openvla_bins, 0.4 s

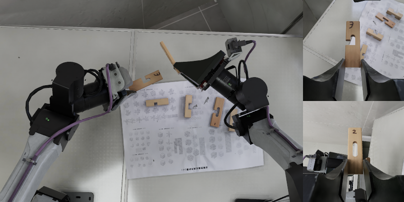R 73 -89 842, -78 -62 8, 5 7 100, 27. L -55 -36 853, 83 -30 47, 43 89 -18, 27. Camera 1028, 0 -17 -99

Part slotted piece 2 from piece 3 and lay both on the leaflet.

133 135 140 151 153 110 0 137 153 166 137 134 158 0
